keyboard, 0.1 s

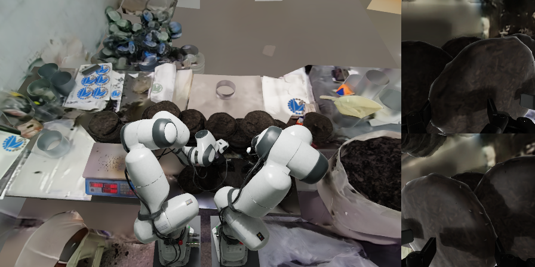R 282 1261 516, -48 88 -1, 85 46 -24, 80. L 154 1265 539, 42 89 -17, 89 -44 -11, 77. Camera 1408, 0 85 53, 100 0 0

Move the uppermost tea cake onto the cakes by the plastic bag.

R> d1 f2 x1 L> a1 f2 x1
